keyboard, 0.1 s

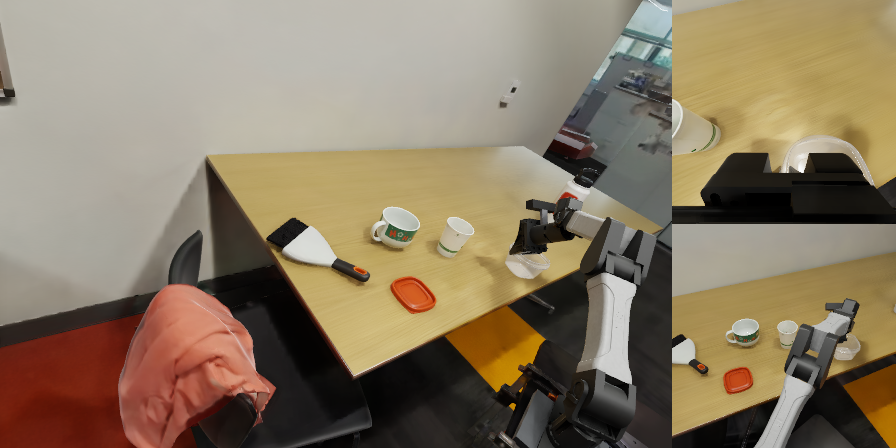R 755 581 925, -13 74 66, 98 2 17, 10. Camera 656, 16 56 82, 96 -28 0

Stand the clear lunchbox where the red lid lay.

> r1 x10
